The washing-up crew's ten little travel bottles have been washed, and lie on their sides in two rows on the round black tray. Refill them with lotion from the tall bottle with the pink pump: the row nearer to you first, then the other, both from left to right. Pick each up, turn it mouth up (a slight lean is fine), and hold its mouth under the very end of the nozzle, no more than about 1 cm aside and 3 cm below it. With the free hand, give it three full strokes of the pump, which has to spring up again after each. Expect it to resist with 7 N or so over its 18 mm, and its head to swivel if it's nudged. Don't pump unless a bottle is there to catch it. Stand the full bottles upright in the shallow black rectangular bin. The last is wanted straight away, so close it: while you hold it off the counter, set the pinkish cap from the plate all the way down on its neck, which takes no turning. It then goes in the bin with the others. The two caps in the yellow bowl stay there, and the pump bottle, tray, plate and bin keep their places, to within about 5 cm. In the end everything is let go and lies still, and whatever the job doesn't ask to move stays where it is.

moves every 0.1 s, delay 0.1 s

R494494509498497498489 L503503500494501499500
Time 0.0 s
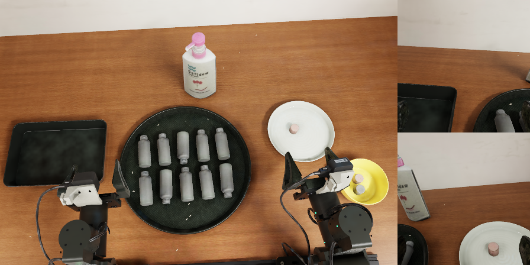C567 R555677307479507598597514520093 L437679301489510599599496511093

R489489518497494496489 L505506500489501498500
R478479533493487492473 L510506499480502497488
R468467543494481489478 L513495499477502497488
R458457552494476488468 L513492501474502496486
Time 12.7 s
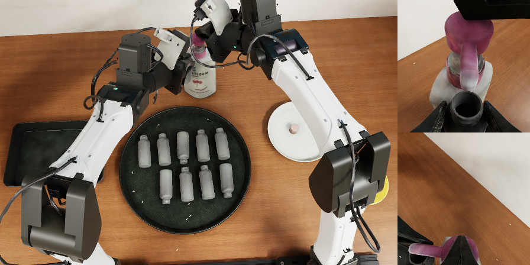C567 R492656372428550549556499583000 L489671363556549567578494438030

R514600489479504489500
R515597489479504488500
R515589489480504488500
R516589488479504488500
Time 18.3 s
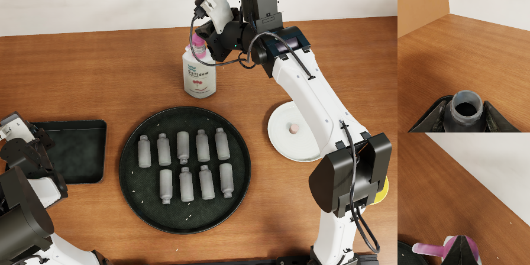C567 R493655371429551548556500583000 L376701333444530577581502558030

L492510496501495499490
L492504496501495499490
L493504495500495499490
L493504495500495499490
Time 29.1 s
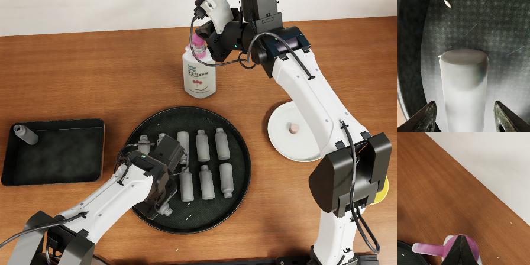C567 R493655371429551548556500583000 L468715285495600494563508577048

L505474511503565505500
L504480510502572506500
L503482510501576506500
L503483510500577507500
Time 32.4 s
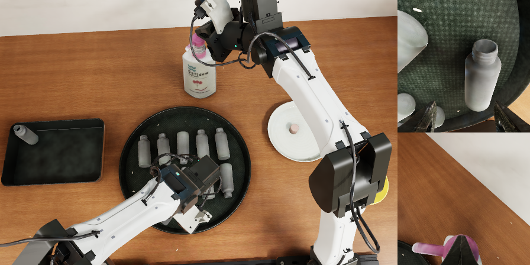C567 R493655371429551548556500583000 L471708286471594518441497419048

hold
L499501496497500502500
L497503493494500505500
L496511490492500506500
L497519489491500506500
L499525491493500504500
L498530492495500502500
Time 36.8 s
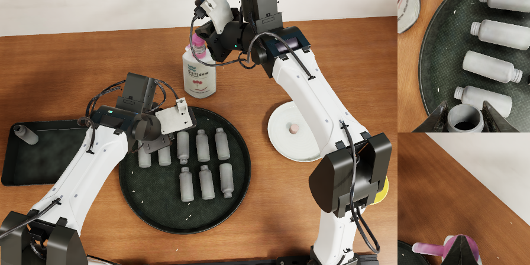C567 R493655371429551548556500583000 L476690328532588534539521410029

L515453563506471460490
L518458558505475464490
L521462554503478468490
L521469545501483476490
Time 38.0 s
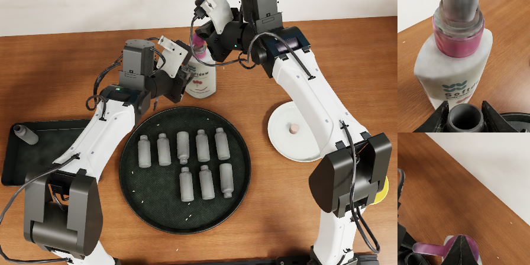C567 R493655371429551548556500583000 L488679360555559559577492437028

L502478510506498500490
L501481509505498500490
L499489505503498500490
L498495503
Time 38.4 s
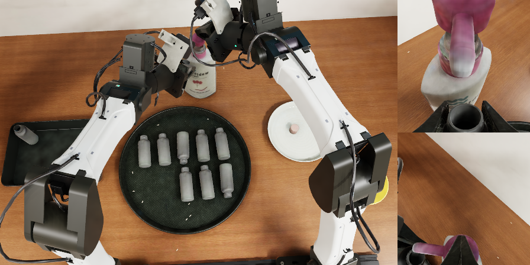C567 R493655371429551548556500583000 L489675362555556562578494437028

L498497501
L499497500
L499497500
L500497500
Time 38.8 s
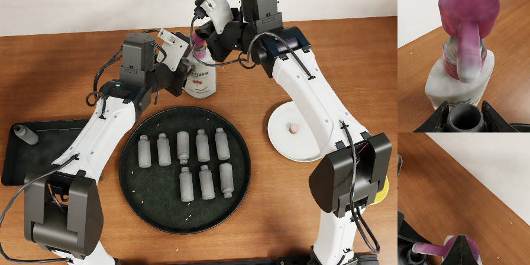C567 R493655371429551548556500583000 L489674363554556563578494438028

L500497500
L500497500
L500497500
L500497500
L500498500
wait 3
L501495502
L502492505
L502494504
L501503501
L501511498497500501490
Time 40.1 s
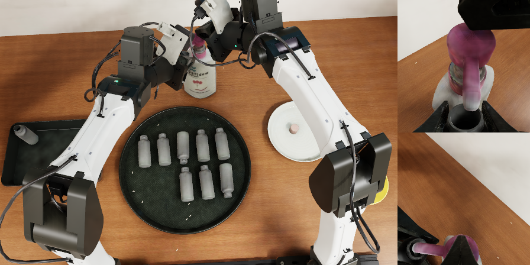C567 R493655371429551548556500583000 L489669364554553565578496438028

L501512498497500501490
L501511499497500501490
L501511499497500501490
L500510499
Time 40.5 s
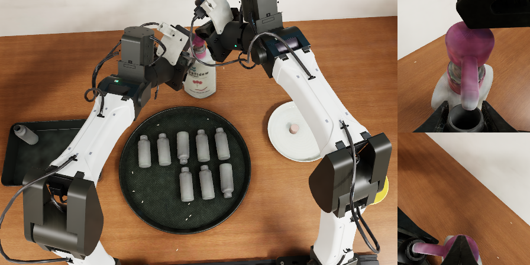C567 R493655371429551548556500583000 L489670364554554565578495438028

L500507500
L500504500
L500503499
L500503499
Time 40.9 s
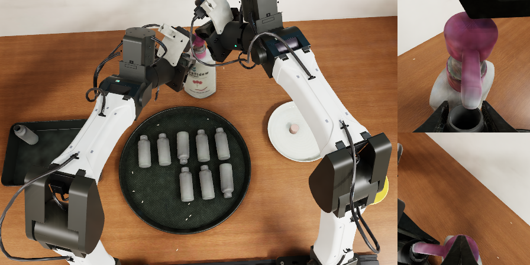C567 R493655371429551548556500583000 L490671364554555564579495438028

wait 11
L500503499
L501504499
L501503500
hold
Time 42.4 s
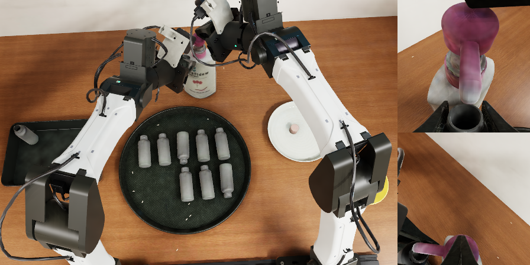C567 R493655371429551548556500583000 L490673364554556563578495438028

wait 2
R503527500495501498500
R506554499491502495500
R509574497487503493500
R512593495481504490500
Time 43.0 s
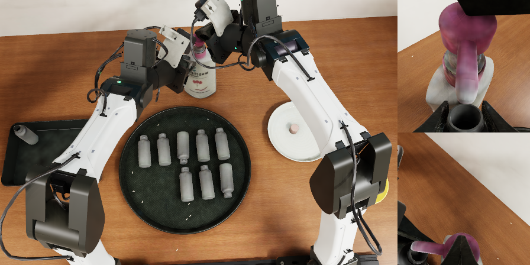C567 R493656371428550549556499583000 L490673364554556563578495438028

R512601494479504488500
R512601494479504488500
R512591495480504489500
R512588495480504489500
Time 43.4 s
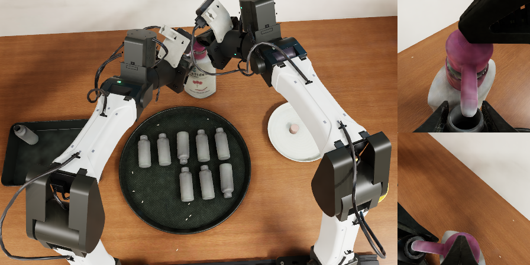C567 R493660370428550548556499583000 L490673364554555564579495438028

R506552498487502493500
R501516502494500497500
R499498501496500499500
R498479503501499501500
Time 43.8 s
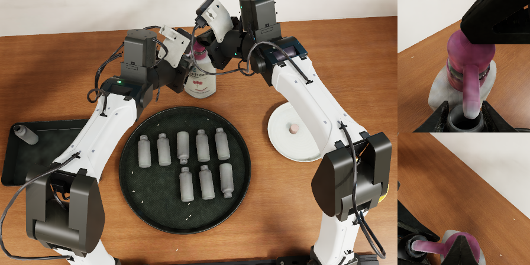C567 R493659370428551548556500583000 L490673364554555564579495438028

R499490504
R500502503
R502527504495501497500
R504553504490502495500
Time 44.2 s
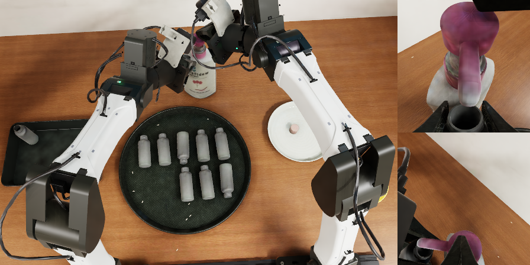C567 R493655369428551548556500583000 L490673364554555564579495438028

R507576502486503492500
R510593500483504490500
R512601496480504489500
R512600495479504488500
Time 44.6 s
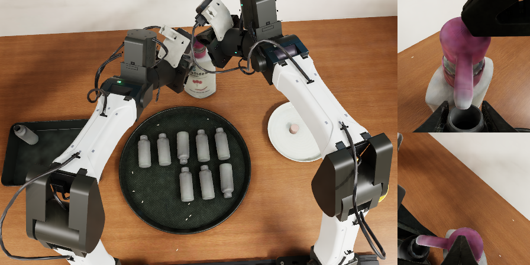C567 R493660370428551548556500583000 L490673364554555564579495438028

R512591496480504489500
R511588496481504489500
R506552500488502493500
R500516503495501497500
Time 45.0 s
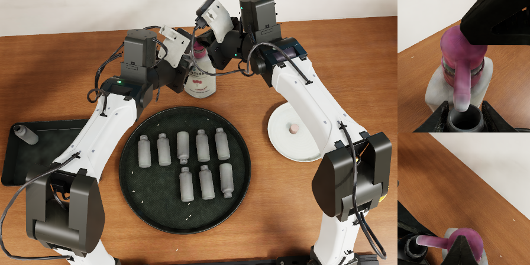C567 R493661370428550548555500583000 L490673364554555564579495438028

R499498503497500499500
R498480504501499501500
R499488505
R500503504
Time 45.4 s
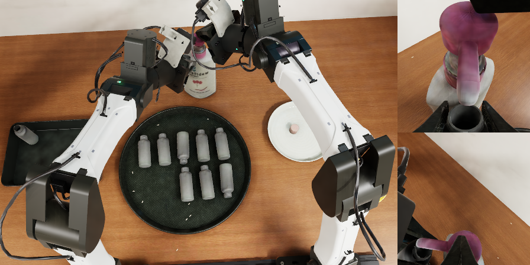C567 R493655370428550548555499583000 L490673364554555564579495438028

R502529505494501497500
R504555504490502494500
R507577502486503492500
R510594501483504490500
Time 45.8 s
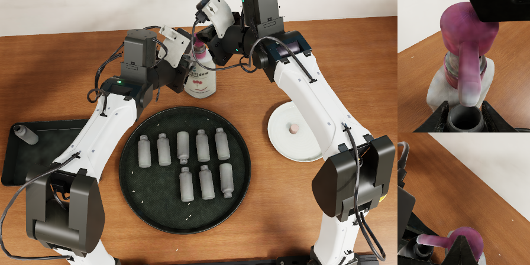C567 R493656369428551548556500583000 L490673364554555564579495438028

R511600497480504489500
R512600495479504488500
R511591497481504489500
R511588497481504489500
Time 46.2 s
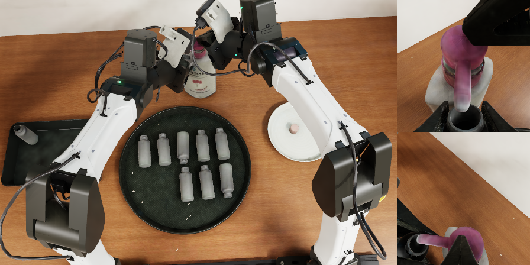C567 R493661370428551548556500583000 L490673364554555564579495438028

R511588496481504489500
R511588496480504489500
R511588496480504489500
R511588496480504489500
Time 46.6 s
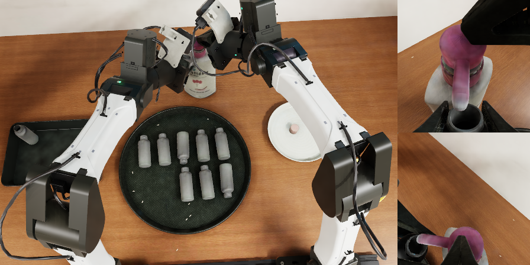C567 R493661370428550548556500583000 L490673364554555564579495438028

R511588496480504489500
R511588496480504489500
R511588496480504489500
R511588496480504489500
R505552500487502493500
R500516503495500497500
R499500503497500499500
R498484505500499500500
R499489505
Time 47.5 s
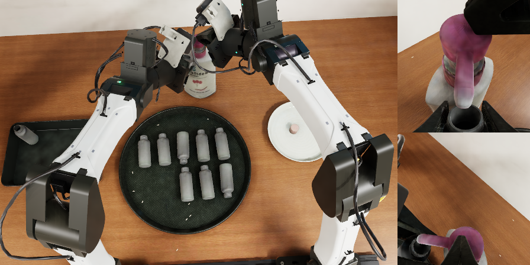C567 R493657369428551548555500583000 L490673364554555564579495438028

R499498505499500500500
R498502507 L491500490
R498508507 L482500480
R498508507 L461499472503496499490
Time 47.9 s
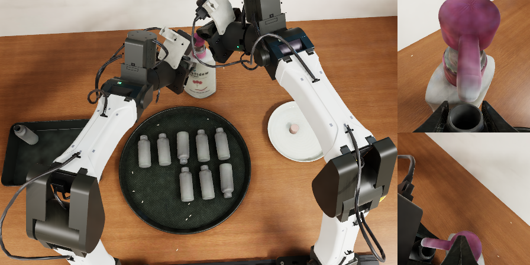C567 R493653369428551548555500583000 L489676362553557562579494438028

R498508507 L444485471509493498490
R498508507 L428482476513488498490
R498508507 L424488479514486498490
R498508506 L423497480513485498490
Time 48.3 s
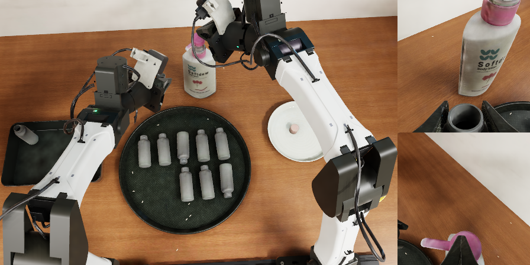C567 R493653369428550548555500583000 L471677354546552572585496448028

R499507504 L423502479512484498490
R500503502 L424501479512484498490
L426500479512484498490
L426500479512485498490
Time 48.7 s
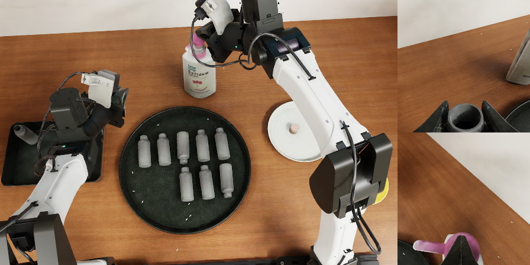C567 R493655370428551547555500583000 L444681349529540587595501468028

L427501479511485497490
L427502479511485497490
L429507480510485496490
L431520481508486495490
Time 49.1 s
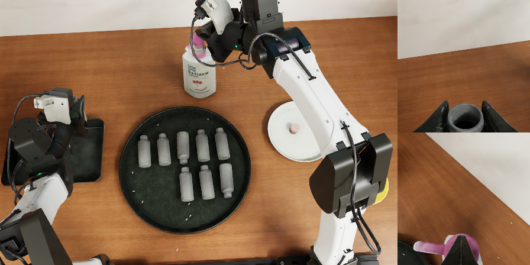C567 R493655370428551548555500583000 L417680343509525596599505490028

L434526482507486494490
L451538487504490494490
L468547492502494494490
L486548498499499495490
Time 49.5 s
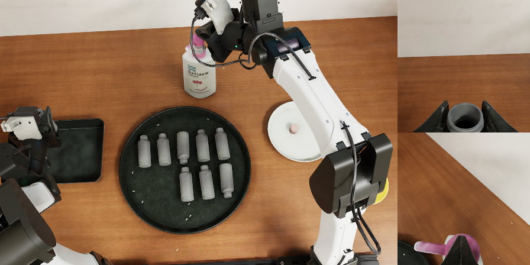C567 R493655370428551547555500583000 L395689339493514599600503507028

L494545500498500495490
L497528503
L496517505
L496504506
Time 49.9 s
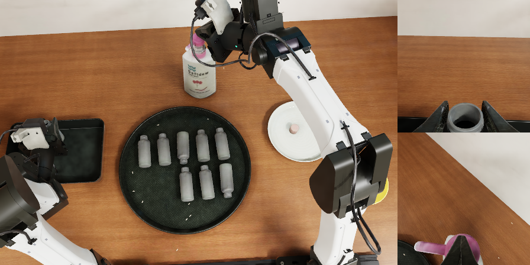C567 R493655370428551547555500583000 L393704338492516598600499508028

L495498505
L495498503
L495499503
L495498503
L495498503
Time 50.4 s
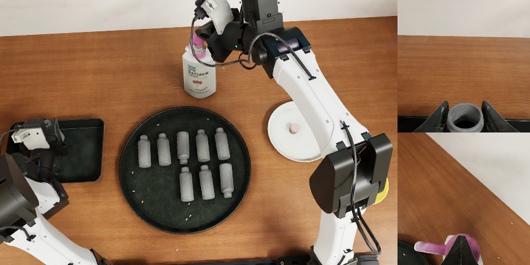C567 R493655370428551547555500583000 L393704339492515598600499508028

L497498502
L498498502
L499499501
hold
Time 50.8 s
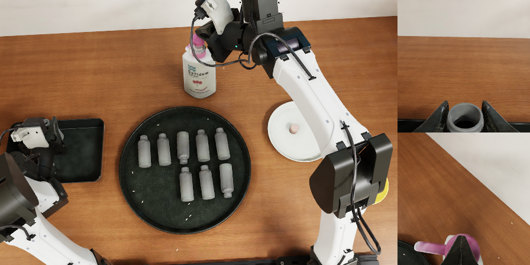C567 R493655370428551547555500583000 L392704340492515599600499508028

hold
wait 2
L499499500500500500534
L499499500500500500534
L499499500500500500525
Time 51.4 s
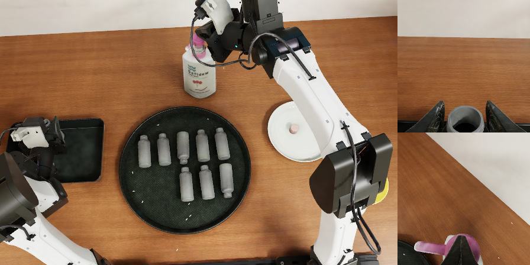C567 R493655370428551547555500583000 L393704340493515599600499508047

hold
hold
hold
hold
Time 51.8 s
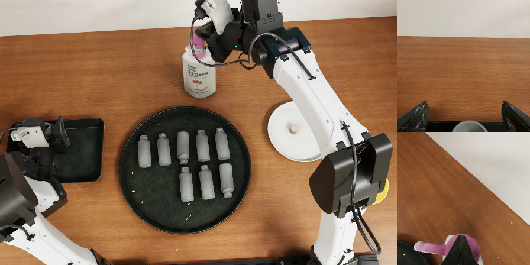C567 R493655370428551547555500583000 L392704340493515599600498508060

hold
L500488494
L501477487
L512460477496501499500
L525453468492502497500
L546463469484505495500
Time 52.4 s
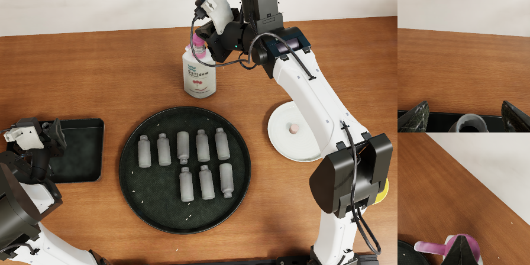C567 R493655370428551547555500583000 L394700335494523597599492508060

L559479473477506493500
L568494476472507493495
L566496480471506495495
L559492485472504499495
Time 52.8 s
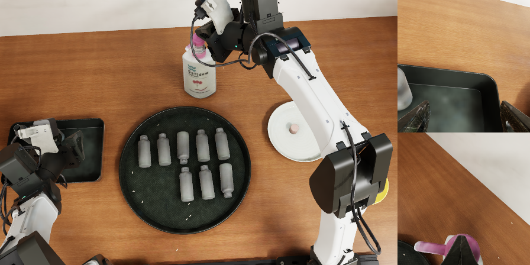C567 R493655370428551547555500583000 L416697324510555583597476505057

L557491488472503500500
L557496487471501501500
L557500485469499501500
L558506485468498503500
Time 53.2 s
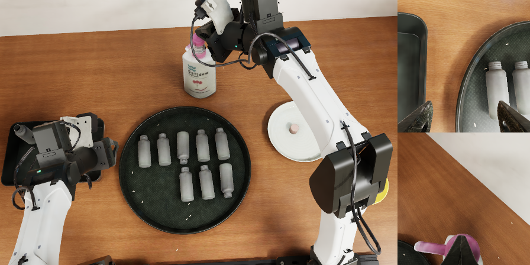C567 R493655370428551547555500583000 L440696316522582553596471504053

L560512484466498505500
L561516483466498508500
L561517484467498510500
L556518486471499512495
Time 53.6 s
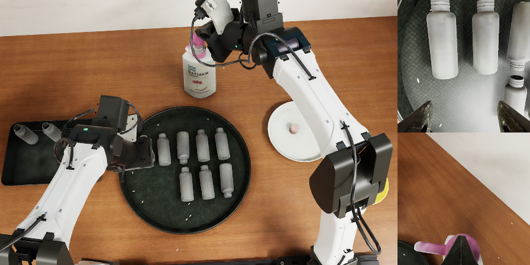C567 R493655370428551547555500583000 L463700308522597511597477509053

L552518488475500513495
L542516490481500512500
L536514492485500511500
L525511494489500509500
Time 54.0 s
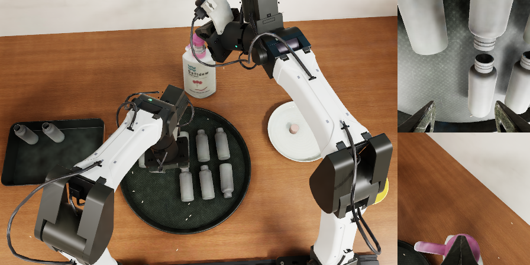C567 R493655370428551547555500583000 L481705304511597479599491511049

L518509496493501508500
L509506498496500505500
L505504499499501504500
L502503499
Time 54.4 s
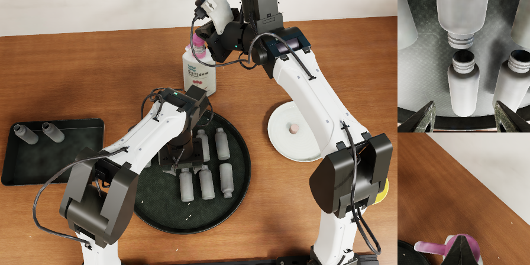C567 R493655370428551547555500583000 L486707303505596471599498511049

L501503498500501503500
L501503498500501503500
L500504498500502503500
L500503498
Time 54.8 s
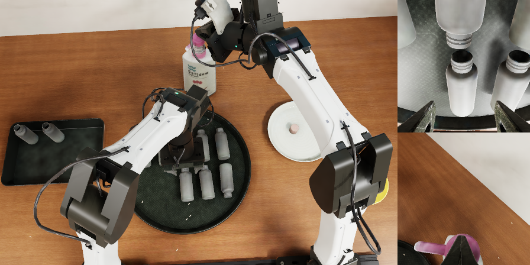C567 R493655370428551547555500583000 L487707303505596471599499512049

L499502499
hold
hold
hold
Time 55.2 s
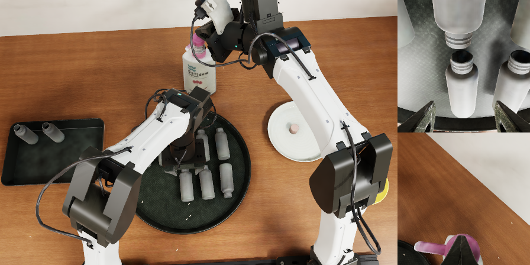C567 R493655370428551547555500583000 L487708302503596471599500510049

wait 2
L499509497
L497517495
L496526494
L495532492497501501500
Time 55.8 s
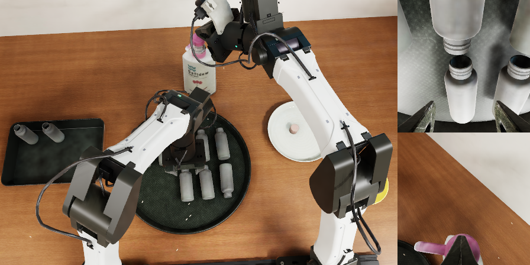C567 R493655370428551547555500583000 L487710303503596472599500510049

L496530493497501501500
L496525494
L497515495
L497509495
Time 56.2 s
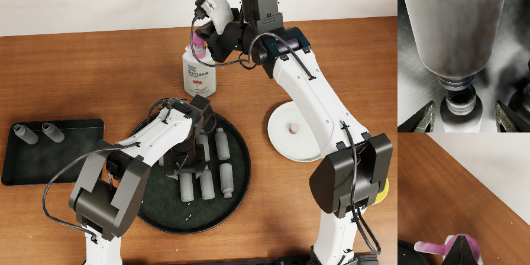C567 R493655370428551547555500583000 L487718302502596471599501510049

L496507495
L497506495
L497506495
L497505496
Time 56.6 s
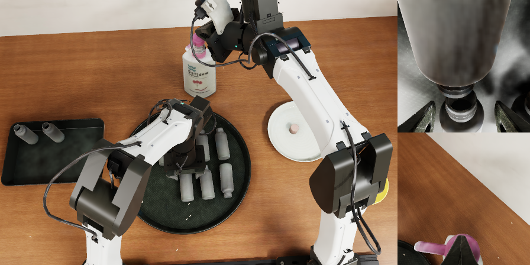C567 R493655370428551547555500583000 L487719302502596471599501510049

L498503498
L499502499
hold
hold
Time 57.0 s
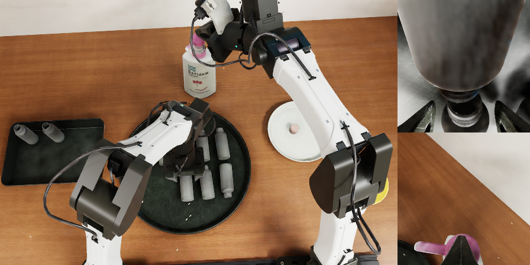C567 R493655370428551547555500583000 L486720301502595470600501509049

L499500500500500500460
L500500500500500500460
L500500500500500500470
L500500500500500500470
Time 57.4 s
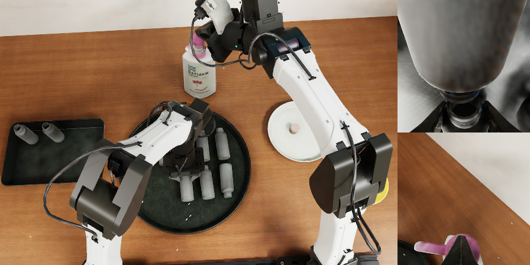C567 R493655370428551547555500583000 L486720301502595470600501509030

L500500500500500500470
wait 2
L500487500
L500474500
L500456513508503496490
L503440531519506491490
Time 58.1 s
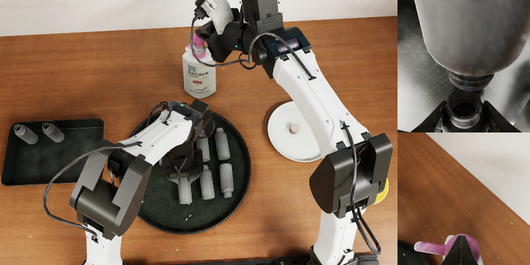C567 R493655370428551547555500583000 L485718299500594467600503508030

L503435548531511486490
L499438556537514484490
L496447558538516485490
L493452552536517487490
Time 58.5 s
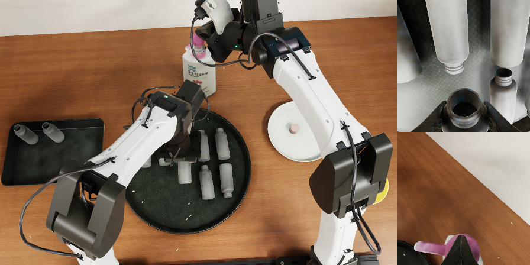C567 R493655370428551547555500583000 L486701316514599501599486495030

L490456545535518489490
L490457543534519489490
L492455541534520489490
L494455540534520488490
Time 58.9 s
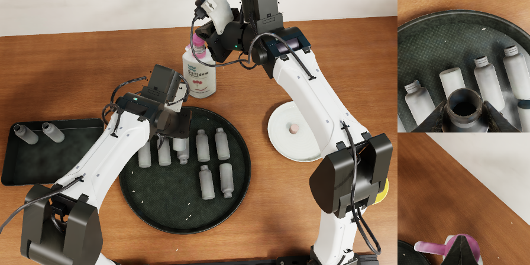C567 R493655370428551547555500583000 L483692332526591532595481476030

L498455538534521488490
L501455537534521488490
L510458536530520490490
L517463534527518492490
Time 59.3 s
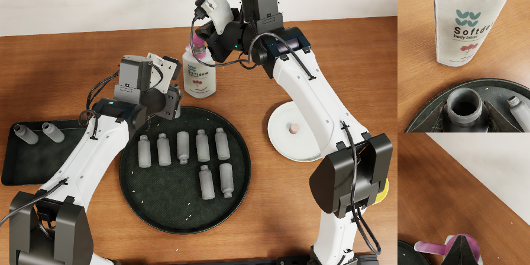C567 R493655370428551547555500583000 L481681349543569558588484454030

L523475530520515495490
L524483528515511497490
L520481523512507498490
L517475520511505498490
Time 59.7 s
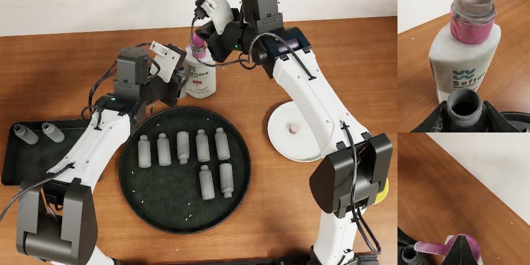C567 R493655370428551547555500583000 L485679359552556565581491442030

L515475512508504498490
L512477508506504498490
L509478505505503498490
L508479505505503498490
